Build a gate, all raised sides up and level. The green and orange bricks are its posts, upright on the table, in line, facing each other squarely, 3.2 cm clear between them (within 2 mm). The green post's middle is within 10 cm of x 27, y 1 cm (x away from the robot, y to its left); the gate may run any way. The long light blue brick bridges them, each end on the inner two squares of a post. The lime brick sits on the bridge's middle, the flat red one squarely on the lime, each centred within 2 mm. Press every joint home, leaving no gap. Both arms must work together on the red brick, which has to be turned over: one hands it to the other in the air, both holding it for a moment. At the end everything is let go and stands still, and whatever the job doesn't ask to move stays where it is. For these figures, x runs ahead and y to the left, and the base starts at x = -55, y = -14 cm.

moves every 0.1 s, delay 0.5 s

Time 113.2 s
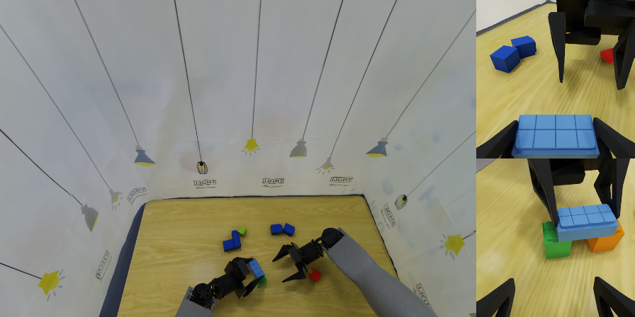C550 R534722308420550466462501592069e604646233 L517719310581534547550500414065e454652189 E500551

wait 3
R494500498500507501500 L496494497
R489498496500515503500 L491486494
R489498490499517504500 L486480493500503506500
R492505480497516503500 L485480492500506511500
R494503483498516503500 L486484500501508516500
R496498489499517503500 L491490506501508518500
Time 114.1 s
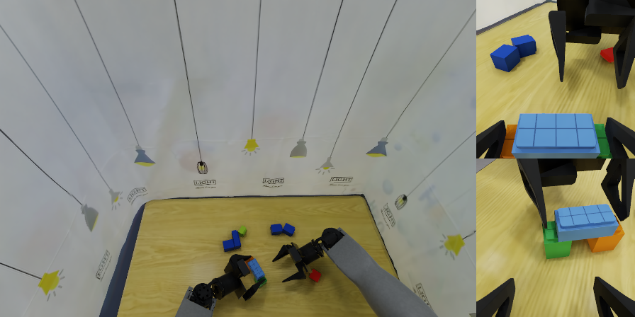C550 R533721310419550470466500594069e604646230 L517719311581534548551500414086e453651188 E500551

R500497491498517502500 L498491513501509517500
R502497490498517501500 L499491517501508517500
R505497490499517500500 L498493519502508517500
R506498487498517500500 L497494518502509517500
R510498486497517500500e492498457 L496496517501508518500
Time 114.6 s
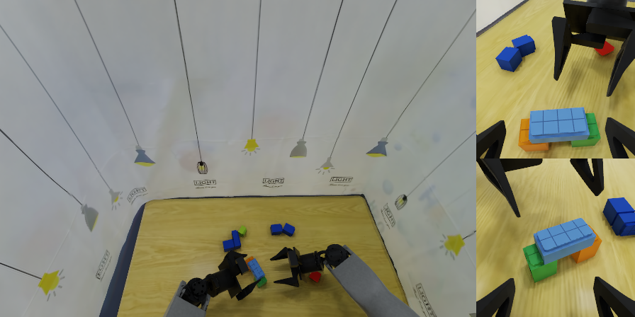C550 R529719308410544498497499600069e605647214 L512711309576551540542508410086e446650187 E500551

R512496487498517499500e490497457 L495496518501508518500
R512496487498517498500 L497495519501508517500
R513496485498517498500 L496496520502508518500
R518496484498517498500 L495498520502508518500
R522496484497517497500 L496499519501508517500
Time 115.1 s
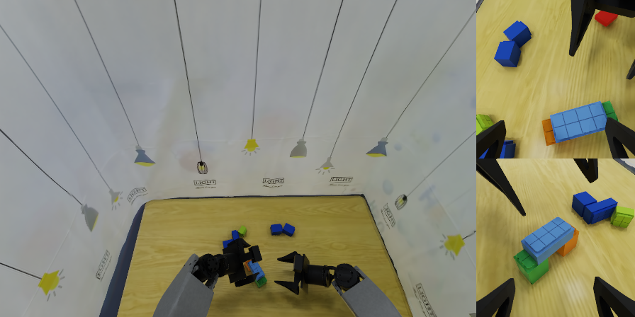C550 R534715307414545526529501596069e605646196 L512708315563572529523519405086e440652199 E500551

R511500487498509498500 L495500520501508517500
R500502492 L495499520501508518500
R497503497 L495500521501508518500
L496500522502508517500
L495501521502507517500
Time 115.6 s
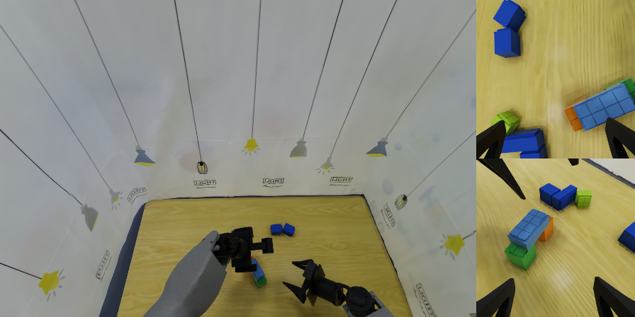C550 R544711303429550551558500581069e602643179 L512707322542588522502523403086e436651217 E500551

L495502520501507518500
L497503520501508518500
L498503522502508517500
L500502521502508516500
L501503519501508517500
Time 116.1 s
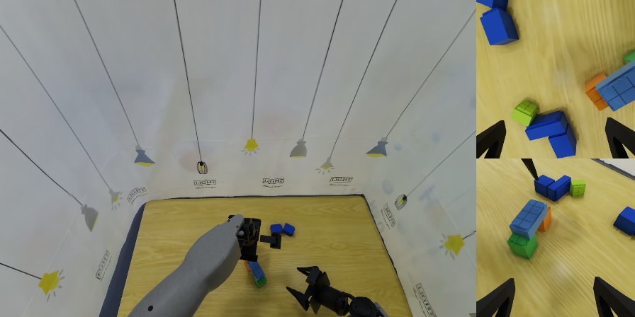C550 R544712301431551551560501580069e601641174 L511708329515597518480521404086e436649235 E500551

L500505518500508517500
L501505519501508517500
L501506518501507515500
L501507515501506513500
L500507512500505510500
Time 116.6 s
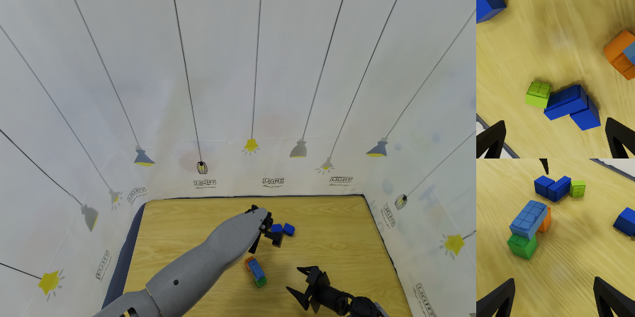C550 R544712301431551551560501580069e601641174 L508711337485597518461511409086e440645251 E500551

L500505507500503506500
L499505504
L498507502
L498508500
L499508500e499499504
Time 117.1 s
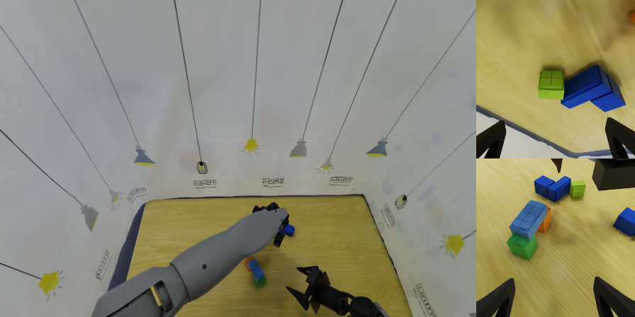C550 R544712301431551551560501580069e601641174 L508714344464591522448500414086e448642262 E500551

L499509500e499499504
L497507502
L497504503
L498502502
L499501502
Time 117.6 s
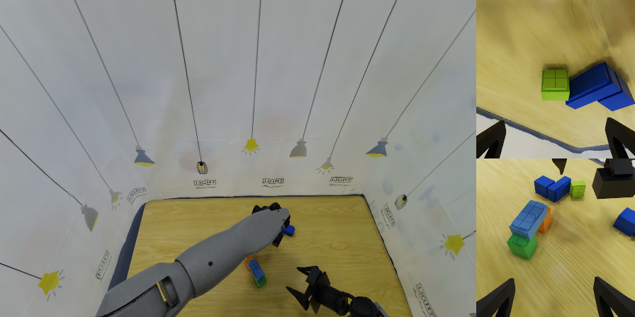C550 R544712301431551551560501580069e601641174 L508717345462590522447499415086e450641263 E500551

hold
hold
hold
hold
hold
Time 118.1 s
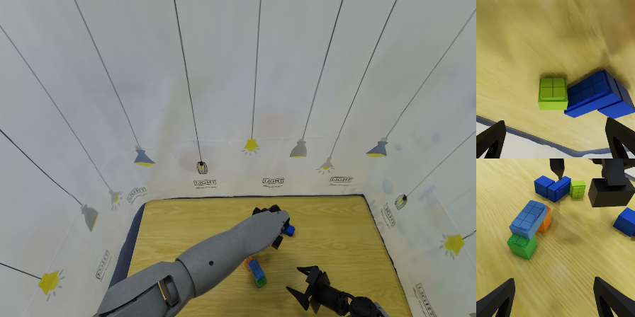C550 R544712301431551551560501580069e601641174 L508719345462590522447499415086e450641264 E500551

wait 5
L499506501500500500460
L498509501500500500460
L498510501500500500471
L500509500500500500491
L501509499
L502509499
L501508499
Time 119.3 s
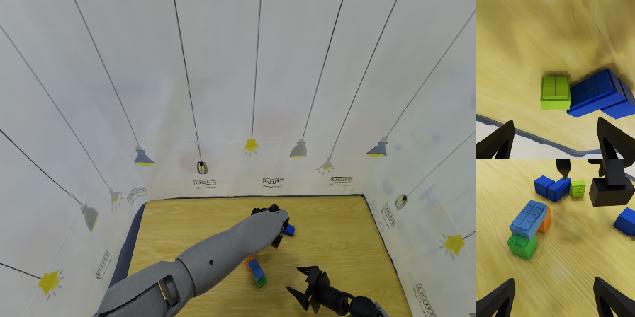C550 R544712301431551551560501580069e601641174 L506720346462590523448499415050e450641264 E500551

L501506499
L502504498
L502503498
L503502498
L503502497
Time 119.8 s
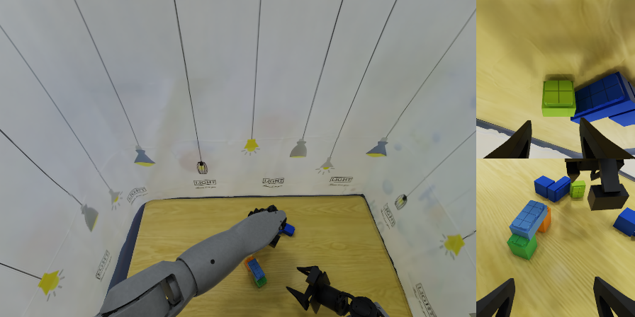C550 R544712301431551551560501580069e601641174 L506723347461589524448500415041e451641264 E500551

L502502498
L501502498
L500502499
hold
hold
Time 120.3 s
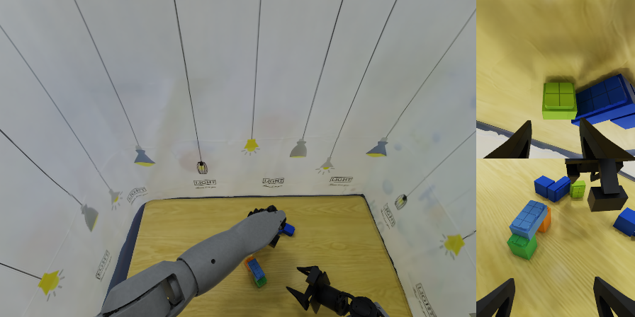C550 R544712301431551551560501580069e601641174 L506723347462589523448500415041e452641264 E500551

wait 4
L501505498
L501508497
L500512498
L499513499
L498512500
L499510501
L500509502
L500508501
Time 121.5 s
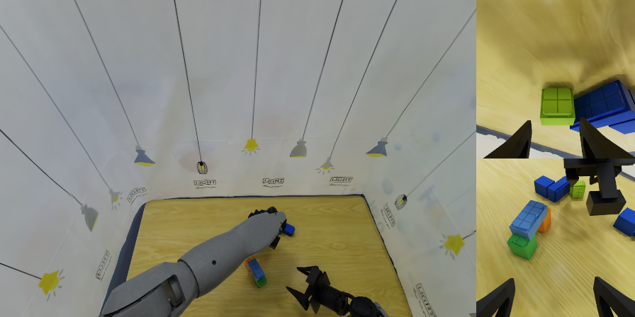C550 R544712301431551551560501580069e601641174 L506725346462589523447500415041e452641263 E500551

L499508501
L499508501
L499505500
L501502500
hold
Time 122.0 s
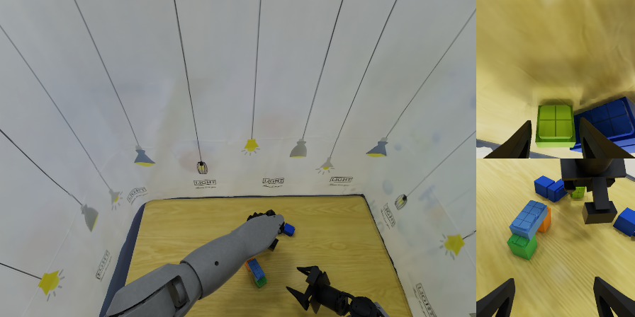C550 R544712301431551551560501580069e601641174 L505730347462589523448500415041e454641263 E500551

hold
hold
hold
hold
hold
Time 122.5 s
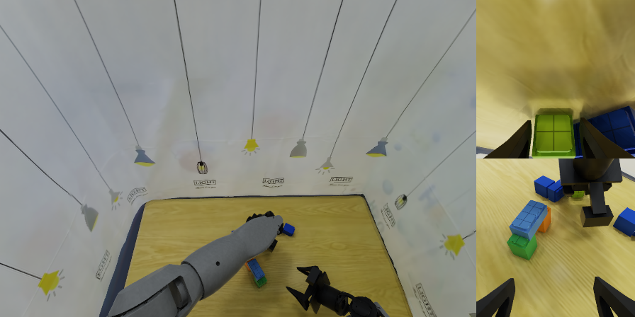C550 R544712301431551551560501580069e601641174 L505732346462589523448499415041e455642263 E500551

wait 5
L500501501500500499460
L500502501500500500460
L499502500500500500470
L499502499500500500470
L499502499500500500470
L499502500
L499502500
hold
hold
R494504503501493498500 L500492500
R487506505503485496500 L500483500
R486506510501482494500 L501474499500497494490
R491506513499483493500 L497471498500494489490
R492508514496484493500 L495476495500491485490
R489512512493484494500 L495484489500491484490
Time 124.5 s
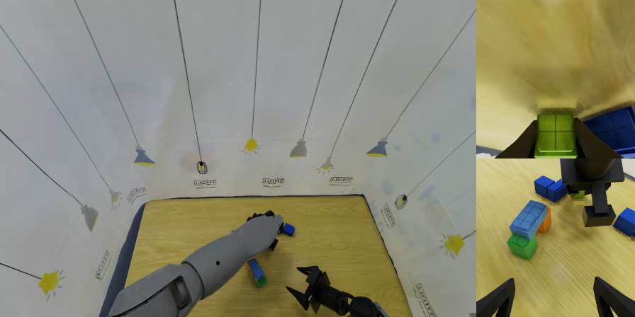C550 R543712300429551549557500582069e602642177 L506730346463590523448500415031e454642262 E500551

R492512510495491496500 L499493481499491484490
R497510510 L501495478499492484490
R500507503 L503494480499492483490
R499508496 L502493481499491483490
R499505497 L501495482499491483490
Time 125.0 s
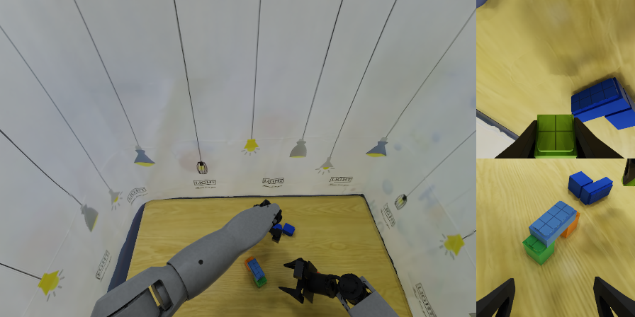C550 R535716302422559521527501596069e607644191 L508716346480596521458511410031e445643258 E500551

R500503498 L502496480499491483490
R500503498 L502498479499491483490
R500503498 L503498479499491483490
R500503499 L504499479498491483490
R500502500 L504499479498492483490
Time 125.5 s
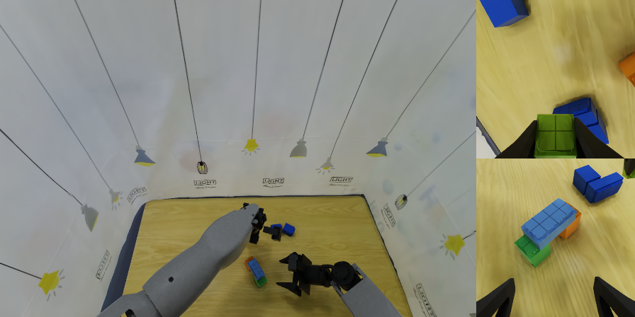C550 R534717306423561520526501597069e607646198 L511710338508598519478521405031e438647244 E500551

R500502500 L505499480499492483490
R500502500 L505500480499492483490
L507501479499491482490
L509501478499491482490
L509502478498492482490
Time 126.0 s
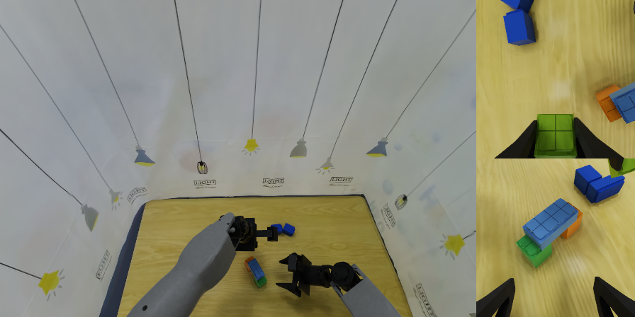C550 R534717305423561520526501597069e607646198 L512707330535591522501523403031e436651226 E500551

L509502479498492482490
L507502482499491483490
L507502481499491482490
L508504480499491482490
L507505481499491482490
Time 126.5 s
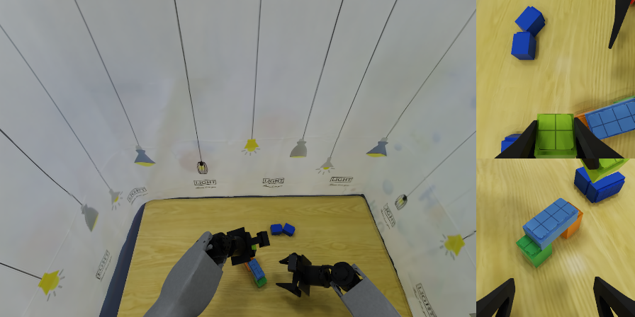C550 R534717305423561520526501597069e607646198 L514706322557576529523519405031e439652207 E500551

L508508482498492483490
L506510485498493486490
L505509489499494489490
L503508495500497494490
L501509499
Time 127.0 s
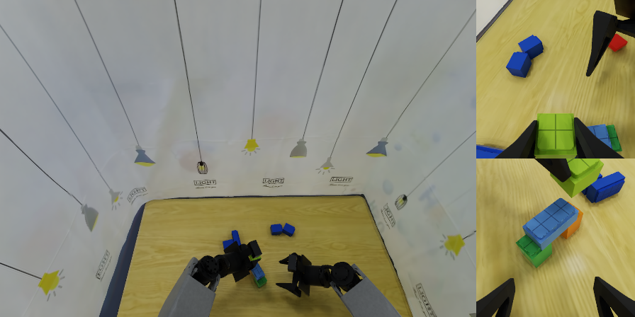C550 R534718305423561520526501597069e607646198 L516705315573555540543509410031e446652192 E500551

L500507502
L500506503
L500506503
L500507502
L501504502
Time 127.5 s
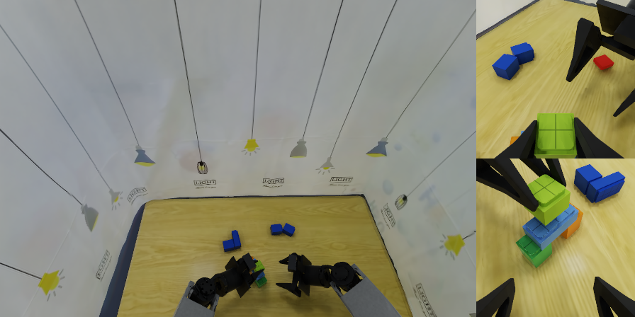C550 R534718305423561520526501597069e607646198 L518710309578544545550500413031e452650184 E500551

L501501502
L501500502
L501500503
L501500502
L501500502
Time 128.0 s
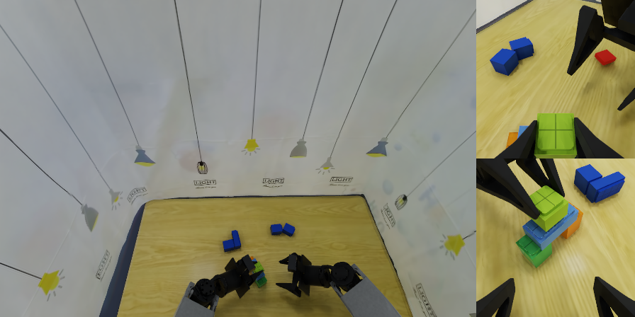C550 R534718305423561520526501597069e607646198 L518712309578544545550500413031e452651185 E500551

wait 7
L497503502499499501490
L495505504
L496506504
L498507502
L499508498
L498510496499500501490
L498510495
L498511495498500501490
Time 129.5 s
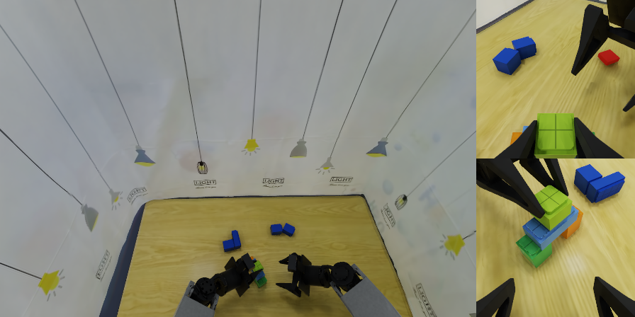C550 R534718305423561520526501597069e607646198 L517713311577545546551500414031e453651186 E500551

L497513495497500501490
L497512495497500502490
L497511495498500502490
L498507497
L498503499499499502490
